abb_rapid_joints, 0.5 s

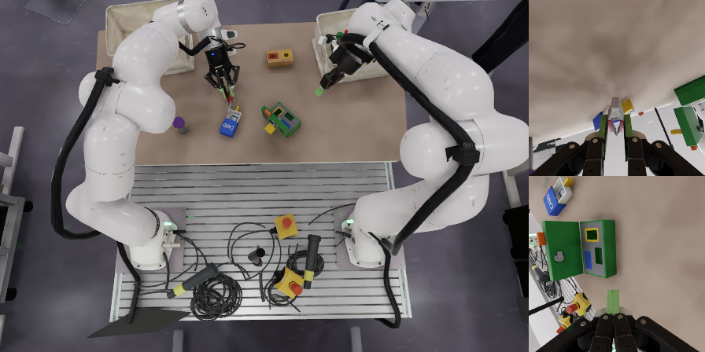R joints 2 -2 4 -127 38 104 -48, 432 -213 123, -31 57 -76, 53 -57 -63, 0. L joints -27 39 10 -80 -32 77 -6, 476 109 44, -71 -25 -66, 7 -96 28, 17. Camera -141 -26 1069, 28 0 -96, -1 -100 -1
T_ROB_R: MoveAbsJ [2.3,-1.5,4.3,-127.1,38.1,103.9,-48.2], vmax, fine, tool0;
T_ROB_R: g_MoveTo 0.4;
T_ROB_L: MoveAbsJ [-26.6,38.6,9.9,-79.9,-31.9,77.4,-5.9], vmax, fine, tool0;
T_ROB_L: g_MoveTo 16.8;

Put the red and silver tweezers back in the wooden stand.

T_ROB_R: MoveAbsJ [2.5,-1.6,4.5,-127.4,37.8,104.3,-47.8], vmax, fine, tool0;
T_ROB_L: MoveAbsJ [-40.9,21.9,12.9,-91.0,-17.0,106.5,-20.2], vmax, fine, tool0;
T_ROB_L: g_MoveTo 0.0;
